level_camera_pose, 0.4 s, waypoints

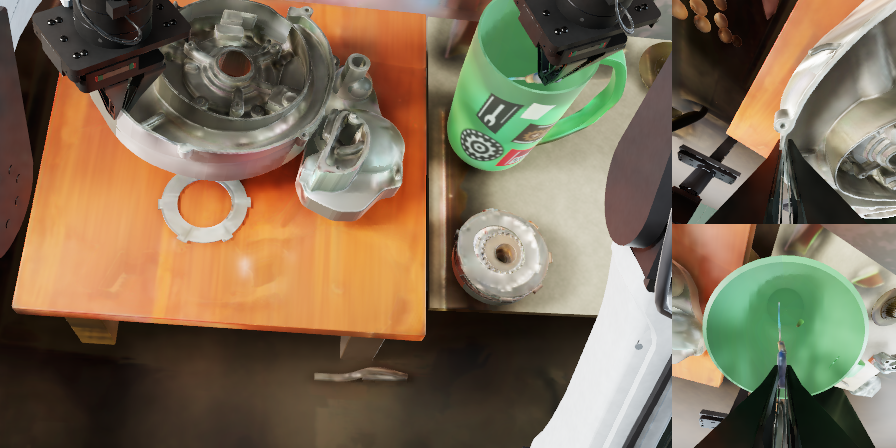R 254 595 416, 0 100 -5, 93 2 38, 10. L -124 614 370, -10 98 -19, 80 20 57, 7. Camera 697, 9 91 39, 99 -10 0
R564649354500600495593502538010 L469653342490598481580520557007

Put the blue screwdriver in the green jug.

R563659357504599490593500536000 L469653342490598481580520557000
